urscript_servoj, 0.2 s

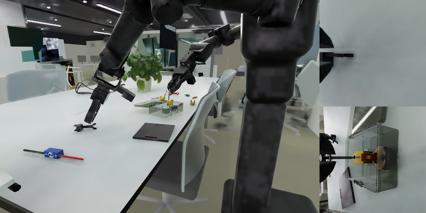R joints -87 -63 105 -126 111 -22 -5, 398 -52 124, 27 73 -63, -94 34 -2, 11. L joints -100 34 -129 -69 -26 -10 -44, 630 307 43, 43 21 -88, -44 90 0, 22. Camera 89 833 297, 38 -89 -28, -92 -39 -1
servoj([-1.5269, -1.1080, 1.8383, -2.1915, 1.9370, -0.3808, -0.0802]) # right
rq_move(226) # right
servoj([-1.7373, 0.6006, -2.2582, -1.2028, -0.4506, -0.1825, -0.7668]) # left
rq_move(196) # left

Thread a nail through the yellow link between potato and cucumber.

servoj([-1.5160, -1.0987, 1.8434, -2.1778, 1.9446, -0.3717, -0.0784]) # right
rq_move(255) # right
rq_move(195) # left
